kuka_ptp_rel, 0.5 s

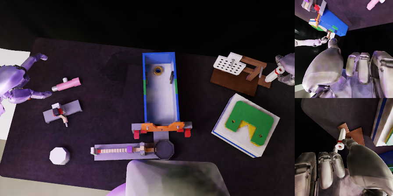R joints 102 -53 -30 59 -107 4 8, 603 -421 127, 18 -17 -97, -98 2 -18, 27, tips -55 -77 196, -50 -109 196, -28 -77 100, -9 -79 93, 9 -87 83. L joints 90 -97 -7 99 -77 -1 18, 445 392 286, 34 -51 -79, 94 22 26, 95, tips -66 44 197, -67 156 197, -23 75 103, -3 77 97, 16 85 87. Camera 180 48 1045, 29 2 -96, 8 -100 0

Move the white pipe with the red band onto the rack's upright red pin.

R: PTP_REL {A1 -1.08, A2 0.54, A3 0.00, A4 -0.89, A5 0.30, A6 -0.99, A7 -0.25}
R: GRIP(14.5)
